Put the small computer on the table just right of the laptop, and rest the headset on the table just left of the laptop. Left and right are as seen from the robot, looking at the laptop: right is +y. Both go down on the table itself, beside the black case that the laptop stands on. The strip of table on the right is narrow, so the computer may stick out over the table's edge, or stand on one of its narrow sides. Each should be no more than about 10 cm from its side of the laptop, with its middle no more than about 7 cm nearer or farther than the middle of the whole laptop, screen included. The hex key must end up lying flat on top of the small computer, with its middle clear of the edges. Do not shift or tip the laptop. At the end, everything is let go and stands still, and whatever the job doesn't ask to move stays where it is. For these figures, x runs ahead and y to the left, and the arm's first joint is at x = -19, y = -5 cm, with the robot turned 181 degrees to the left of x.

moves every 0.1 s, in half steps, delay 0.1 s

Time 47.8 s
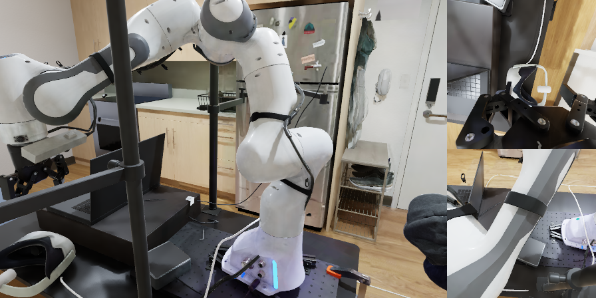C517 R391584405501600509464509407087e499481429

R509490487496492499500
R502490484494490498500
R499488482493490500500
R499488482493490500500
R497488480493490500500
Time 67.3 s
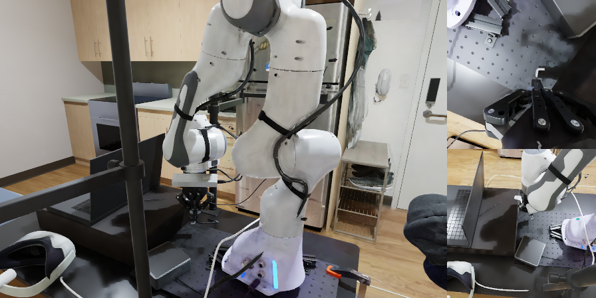C517 R473620458499600496400499499003e521469405

R426420523508494499497
R422458522
R422482525
R426494528
R435510525
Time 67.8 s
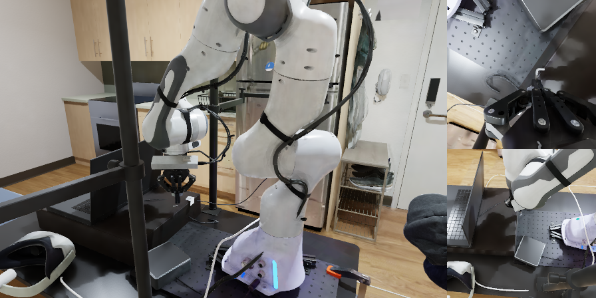C517 R459611461501600501400501495003e521470396

R445518522
R454524519
R463518517
R471518516
R478516514
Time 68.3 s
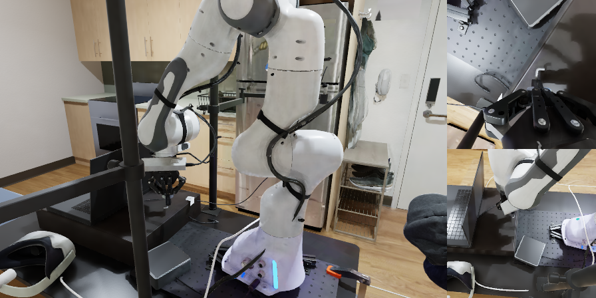C517 R453614462502600499400502496003e519470408

R482516514
R483518513
R483518513
R483518513
R486512512
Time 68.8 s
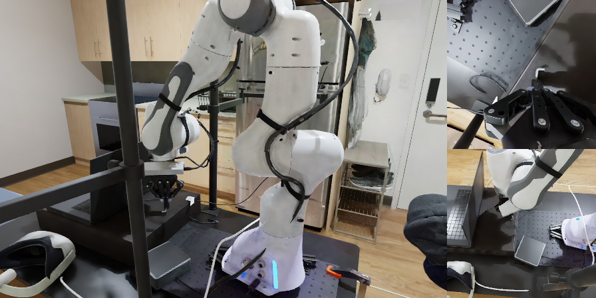C517 R451618462502600499400502496003e519470417

R488506513
R491500516
R493498517
R495498516505500504497
R495498516506500502497
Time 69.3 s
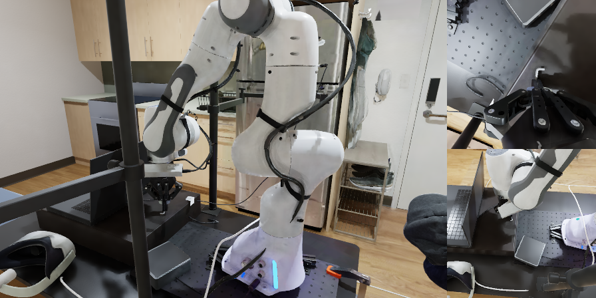C517 R450619462501600498400501496003e520471421

R495498516506500502497
R495498516
R497498515
R497496515
R496498512
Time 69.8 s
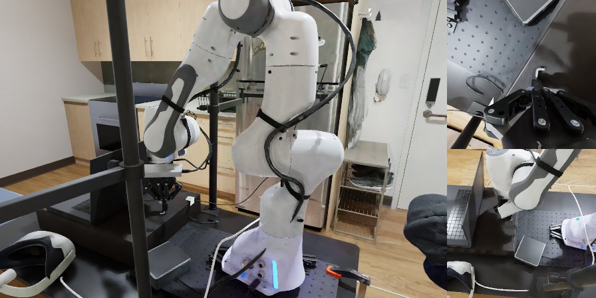C517 R450619463501600499400501496003e520471421

R497498510
R497498510
R497498510
R496498509
R497498508
R498498506
R498500503
R498500503
R498500503
R498500503
R499498504
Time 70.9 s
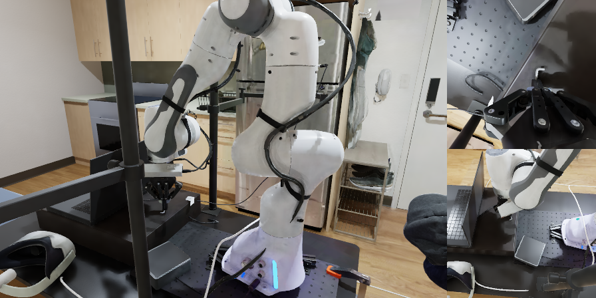C517 R450619464501600500400501496003e520471421

hold
hold
hold
hold
R498502499
R500504500
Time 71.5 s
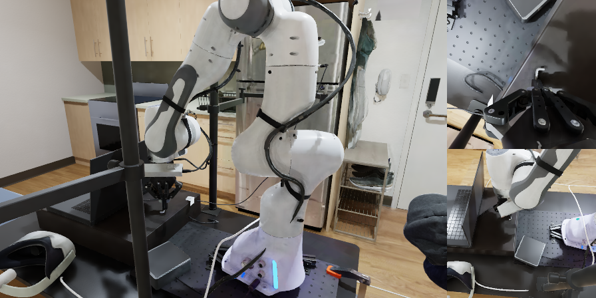C517 R450619464500600500400500496003e520471421

R500506500
R500510500
R501512498
R500512497
R500512497
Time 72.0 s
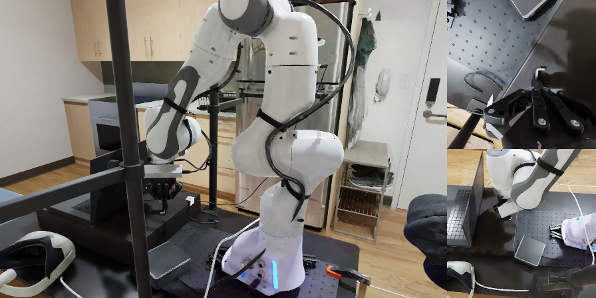C517 R450620464500600501400501496003e520471423

R500512497
R498512499
R497512498
R497512498
R497510498
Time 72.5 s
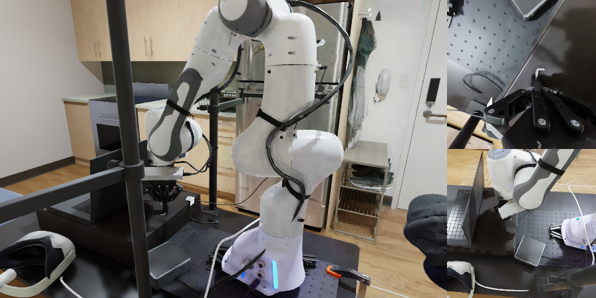C517 R450622464501600501400501496003e520472425

R497510498
R500500500
R500500500500500500498
hold
hold
R500500500500500500522
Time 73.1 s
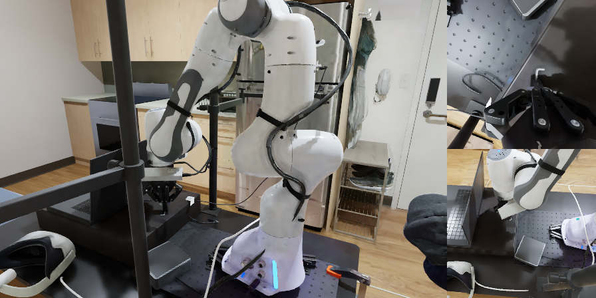C517 R450622465501600501400501496003e520472426

R500500500500500500522
R501500498500500500519
R501500498500500500509
hold
hold
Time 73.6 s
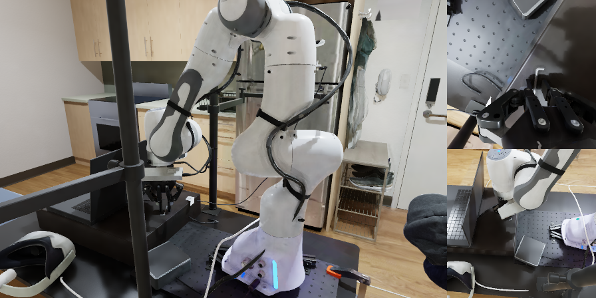C517 R450622465500600501400501496025e520472425

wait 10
R500460493499494502520
R498420486498488503520
R497416470499472504516e493480322
R502424460503458502507e499484321
R503444448505448504500
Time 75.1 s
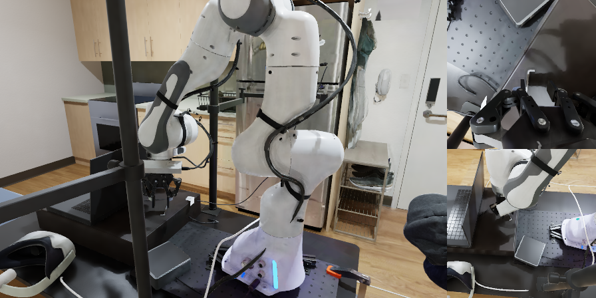C517 R446615461495600496401495491045e519471416

R503466441504446505500
R503478441500446507500
R499486443496446509500
R495486442495446511500
R492488440493446510500
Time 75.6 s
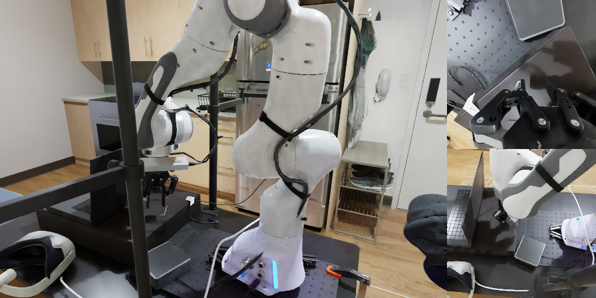C517 R444610450491599494410489457044e520470399

R490488436493446510500
R491486434493444510500
R489486433492444511500
R489486433492444511500
R488486435492446511500
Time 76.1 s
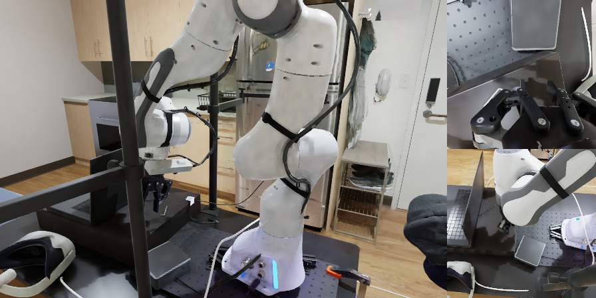C517 R441610438487598487430482431044e522469396

R488486435492446511500
R487486433491446513500
R488484432491444513500
R485484432491446513500
R485484432491446513500
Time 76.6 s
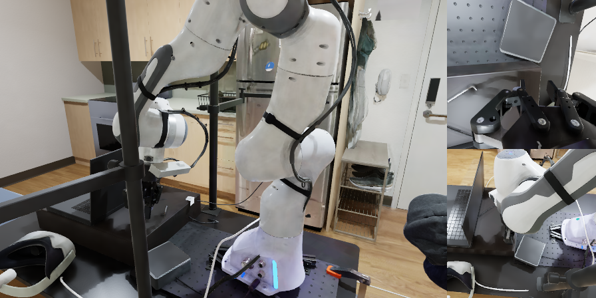C517 R439610428486597480454476414044e524469395

R482482433491446513500
R478482432489446515500
R475480435488448513500
R476480441488454513500e497502493
R478482449489460512500e494502495
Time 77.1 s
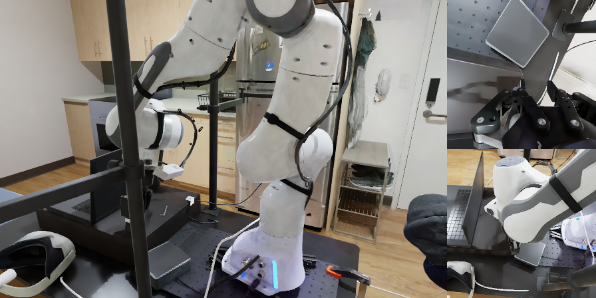C517 R437609416488595472488471405044e525469394

R480486463491472509500
R482486470493476507500
R484486471491478506500
R484486471491478506500
R484488471491480506500
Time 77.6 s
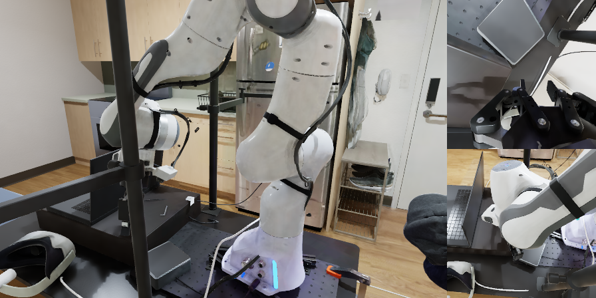C517 R436608411489594469501469405044e524469393

R482488470491480506500
R482488467491480506500
R481488471491484506500
R483490475490488503500
R485490479490492503500e493502500
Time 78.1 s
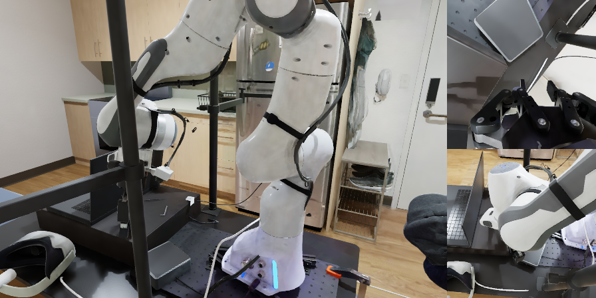C517 R435608409490594467511468406044e524469394

R487490483490494503500e492502497
R488490486493494503500
R489488492493496503500
R487486491493496503500
R487486491493496503500
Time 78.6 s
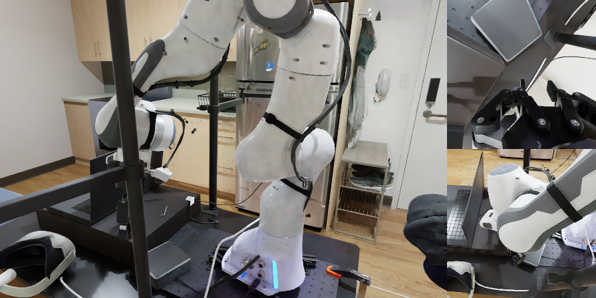C517 R435608408490594466512467406044e523470393

R487486491493496503500
R488486489493496503500
R490486490493496503500
R490486490493496503500
R489486492495496504500
R489486492495496504500
R489486492495496504500
R489486492495496504500
R489486492496496502500
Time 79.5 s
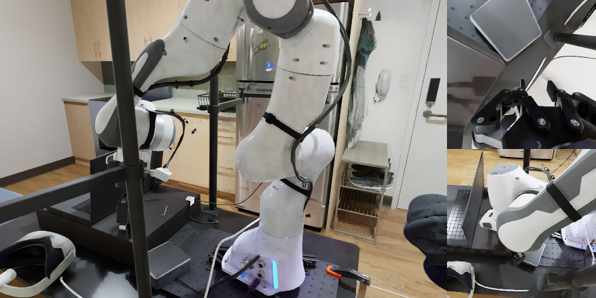C517 R435608407490593466512467406044e523470393

R490488493496496502500
R494488495
R494490495
R495490496
R495490496
R494490495
R494490495
R494490495
R494490495
R497512490498482499500
R498534489502466497500
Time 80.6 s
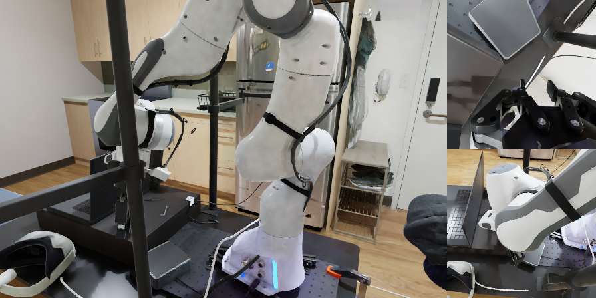C517 R434607407490593465514466407044e522470395

R501556486505454494500
R495570484506450495500
R489578482504448495500
R485580477501450496500
R483582473500452497500
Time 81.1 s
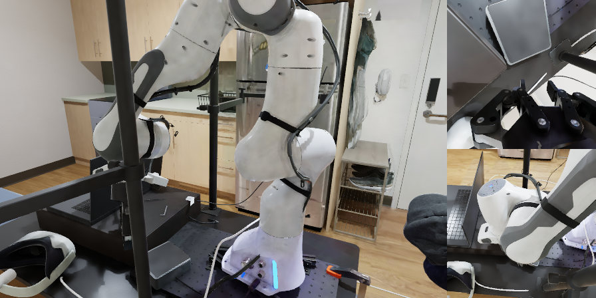C517 R437617406506596472543472414044e514471409

R481582471500452497500
R483586468501452496500
R486586468504452495500
R489584467504454498500e417568583
R492580470506456499500e426566572
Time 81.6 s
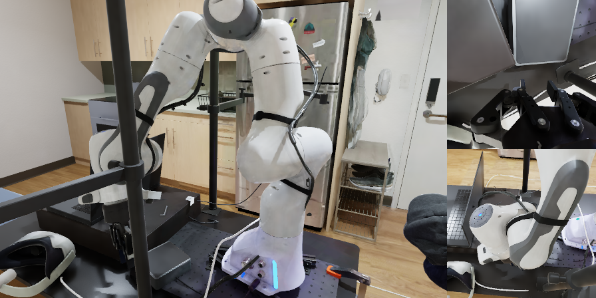C517 R437629403517596477566472430044e504477425

R492564474503470500500
R499550474501482508500
R506538475504488515500
R515528476505492521500e499506512
R524520478506496522500e509496504
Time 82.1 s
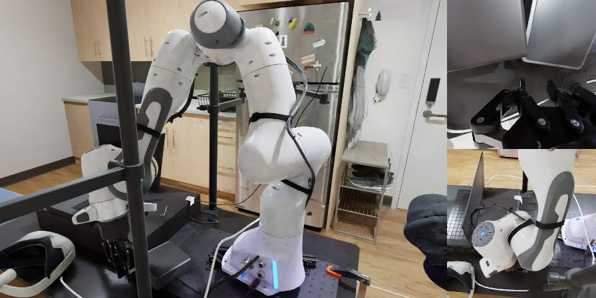C517 R436637401517597484578477442044e497484433

R529514477505500521500
R531508478502502521500
R530504480503502520500
R529500484505502521500e516484482
R528498488504502518500e515484483
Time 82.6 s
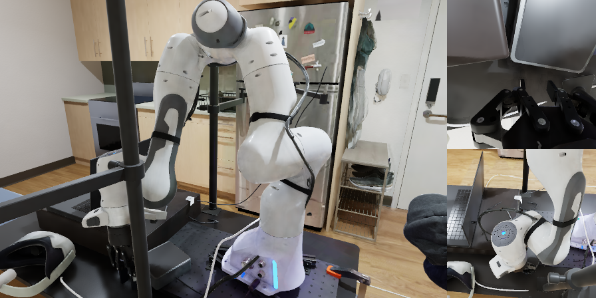C517 R439639398506599485581487442044e499483434

R524498490503502512500
R519500491501502508500
R513500492501500506500
R510500493
R509500491
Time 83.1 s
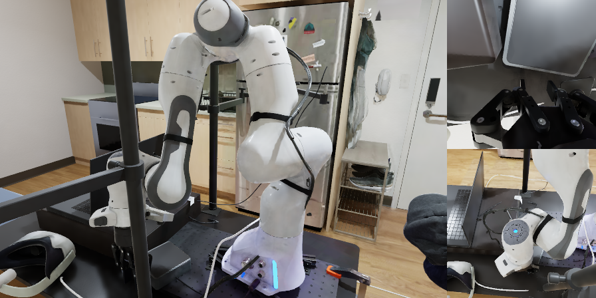C517 R441639398502599486581490442044e500482433

R509500491
R509500491
R509500491
R510500490
R510500493
R509500494
R505500496
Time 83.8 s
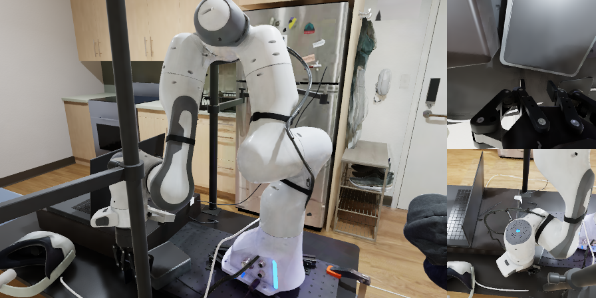C517 R442639397501599486581491442044e500482433

R502500497
R502500497
R502500497
R502500497
R502500497
R502500497
R504500495
R502500497
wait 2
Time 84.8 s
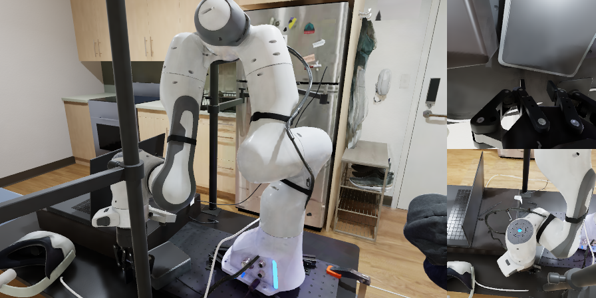C517 R442639397500599486581492442044e500481432

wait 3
R506500499
R509504501500500503500
R514506505
R517508507
R519504509499500502500e508502516
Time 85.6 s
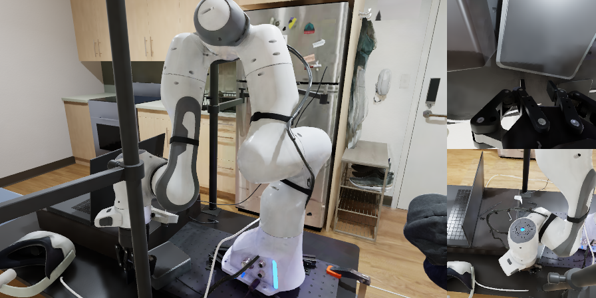C517 R444639398499599486581493442044e501481432

R517504507e508504520
R517506507498502503500
R517508507
R520508507495500504500
R520510507e504510528
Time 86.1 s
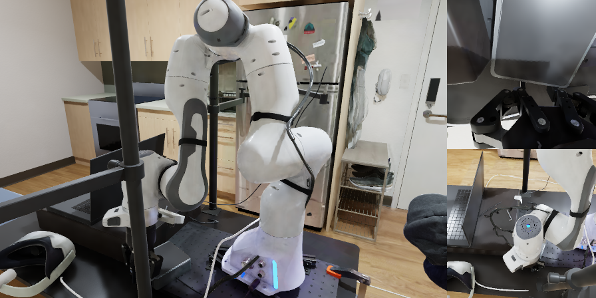C517 R446640399497599486581494442044e501481433

R526512512496498499500e507512532
R534516515495498496500
R536516519494498495500
R541514522495498494500
R546512526495496494500
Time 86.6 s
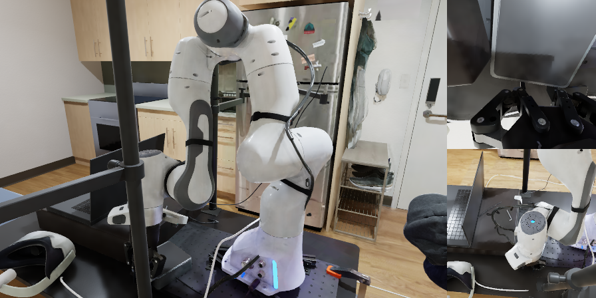C517 R447640399494599484582496442044e502482435

R548510530495494494500
R546508531495490494500
R545506533496488492500
R540510534497488493500
R537510534497488493500
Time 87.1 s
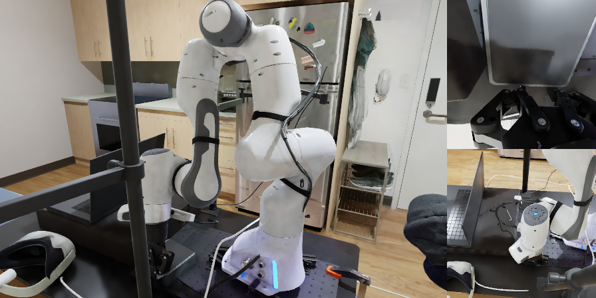C517 R453639402494598481583494444044e507482439

R534514535497488493500e531516550
R535508537497488493500e543512553
R535508540497488493500
R535510543497490493500
R533510543497490493500
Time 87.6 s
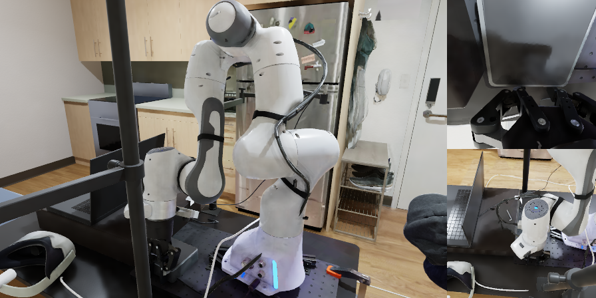C517 R456639404495598479585493448044e511482443

R533506543497492493500
R532506545499492492500
R530508547500494493500
R529512546500494493500
R527514542499494494500e531514535
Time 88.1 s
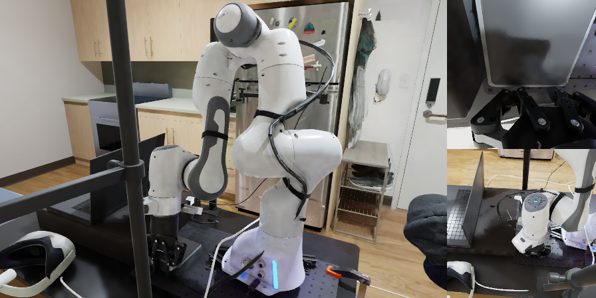C517 R459639407496597477587492451044e516483447

R525512543500494493500e535512533
R529508548500494493500
R530506554500494493500
R530508554501496491500
R523508546502496494500
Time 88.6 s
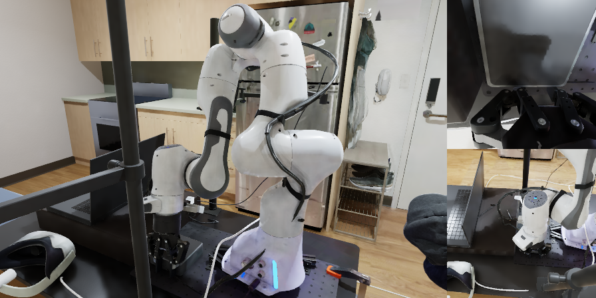C517 R461639410497597476588491453044e519484450

R515510533502498494500
R513508529502498494500
R513506529502498494500e525510520
R513506529502498494500e525510520
R512506531502498494500
R510504530
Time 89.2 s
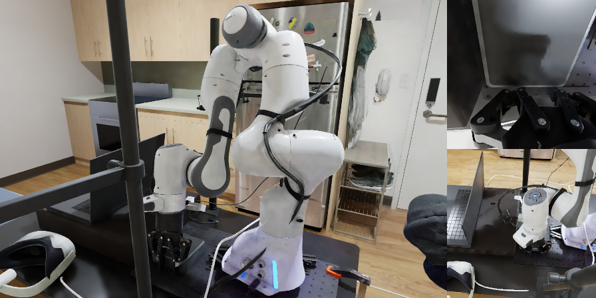C517 R462639411498597476588491454044e522484452

R510504530502500494500
R500500500500500500500
hold
hold
R496500502
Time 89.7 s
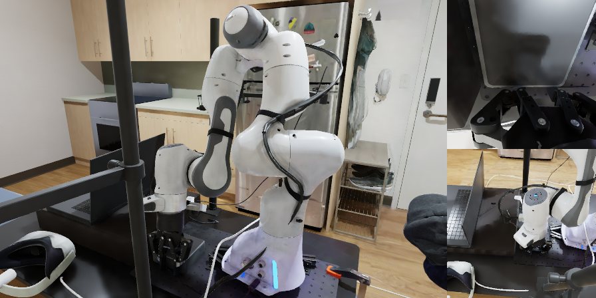C517 R463639410498597476588490454044e522484452

R492498504
R492498504
R492498504
R492498504
R492498504
R492498504
R492498504
R492498504
R492498504
R492498504
R495498504
R496500502
hold
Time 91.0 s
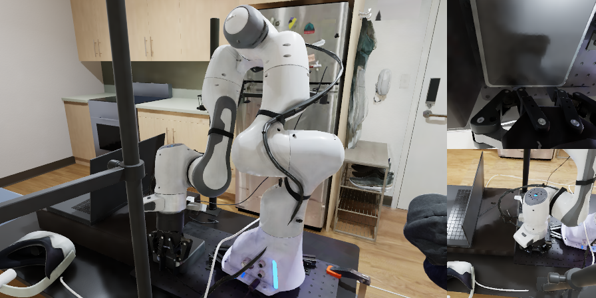C517 R462639411498597476588491454044e522484452

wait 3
Re500502503
R500502497e496500499
R499502494498498496500e490498493
R499500492e485494487
R495500489496498495500e478488476
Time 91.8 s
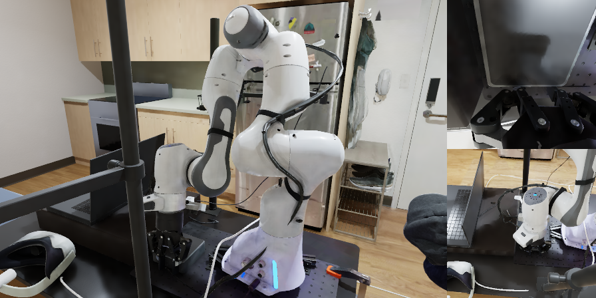C517 R461639411498597475588490453044e522484452

R492500487496496495500e470484466
R491500486498496496500e463478456
R491498489501496496500e460474443
R490498493504496498500e459470433
R492496497506496499500e461466427
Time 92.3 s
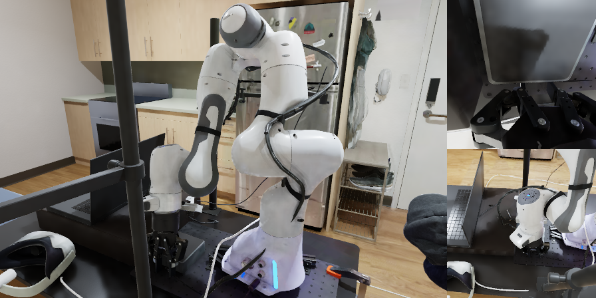C517 R459639409500595470587485453044e519484450

R493496500507496500500e465466423
R496496505509496501500e467466419
R500498507509496501500e471468417
R504498508510496503500e476468418
R509496509512496504500e482470420
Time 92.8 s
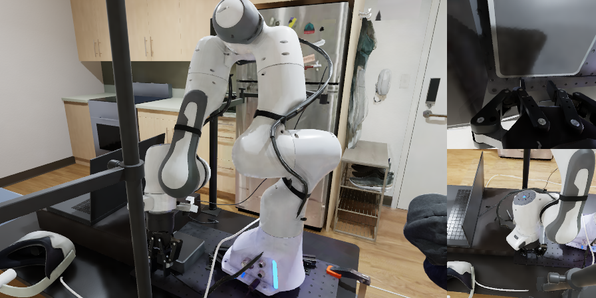C517 R456639408500595470587485453044e513480441

R510496510512498504500e485472422
R515496511512498504500e488474427
R516496512512498504500e492478433
R519496511513496502500e495480439
R519498511512496501500e499482447
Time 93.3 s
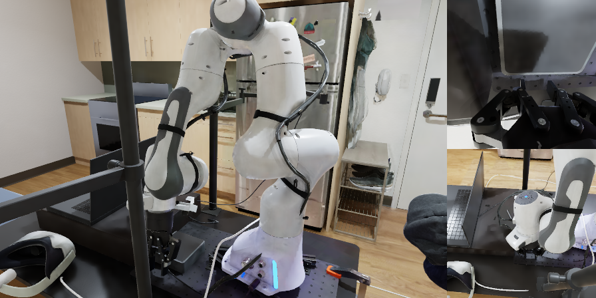C517 R454638409497596473587490452044e510477432

R519498509510496500500e500486456
R519500509507498500500e501488464
R520500507507498500500
R520500507507498500500
R519500504506498499500
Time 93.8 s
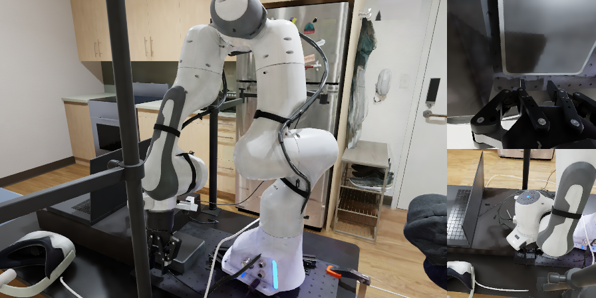C517 R455638410496597474588491453044e510476429

R518500503506498499500
R518500503506498499500
R518500503506498499500
R518500503506498499500
R518500503506498499500
R516500502506498499500
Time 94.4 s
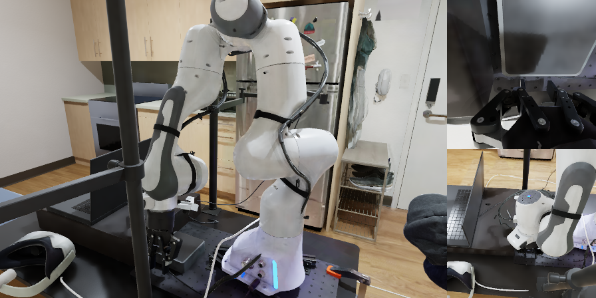C517 R456638410496597475588491453044e510476428

R512500501
R506500502
hold
hold
hold
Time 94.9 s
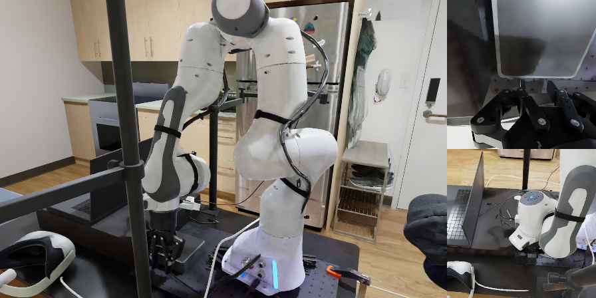C517 R457638410496597477588492453044e510475426

hold
R502502504501500498520
R504506508503500500520
R505510514503500500517
R507510517504500501507
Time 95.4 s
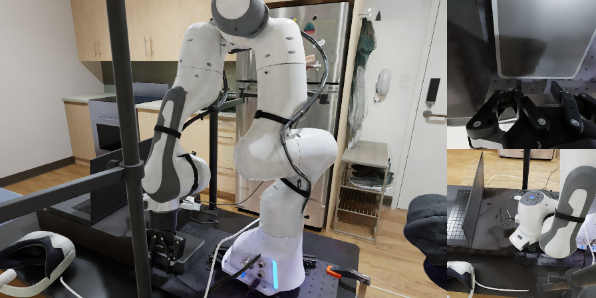C517 R457638411496597478588493453061e510475426

R509508519
R509506519
R510508520
R511506523
R512504524500500500500
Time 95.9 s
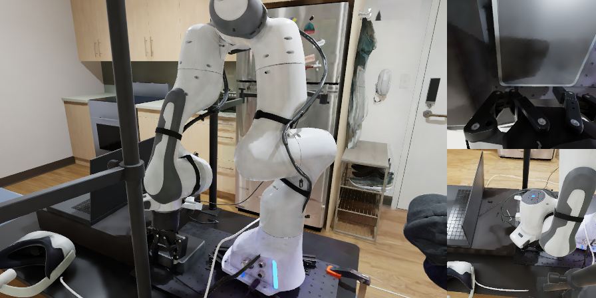C517 R458639413496598479588494453064e509475426

R516502529
R519500536
R522498541
R526498546
R528502550
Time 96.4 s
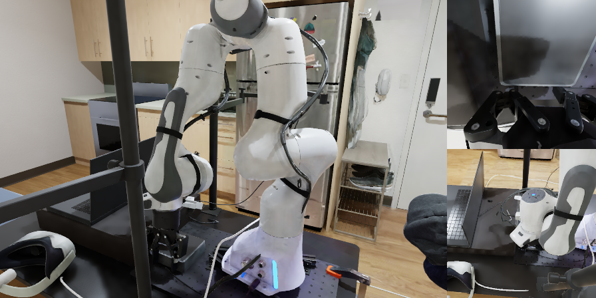C517 R458638414495598479588494453064e510475427

R531500552501504498500
R533498556
R537496561501506498500e526490492
R541496569500506497500
R545494575500508497500e531486485
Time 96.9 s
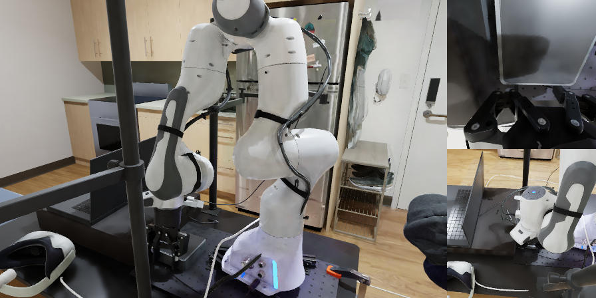C517 R459638416494598479588495453064e512475427

R548496580500508497500e529488491
R544502569501508496500
R540498557501506496500
R538494550501506496500
R542494558501506496500e523488482
